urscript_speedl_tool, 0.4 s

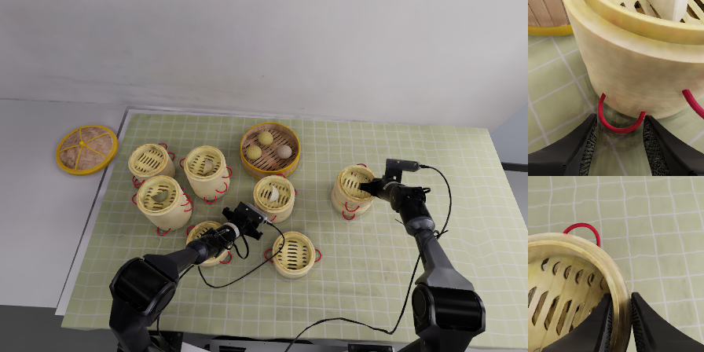R 364 804 392, 7 83 56, 99 0 -12, 15. L -26 902 324, 44 68 59, 80 0 -60, 40. Camera 926, 1 89 46, 100 -1 0

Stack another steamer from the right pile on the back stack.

speedl(in_tool([0.031, -0.213, -0.075, 0.25, -0.04, -0.36]), a=5) # right
rq_move(255) # right
speedl(in_tool([0.000, 0.000, 0.000, 0.00, 0.00, 0.00]), a=5) # left
rq_move(255) # left
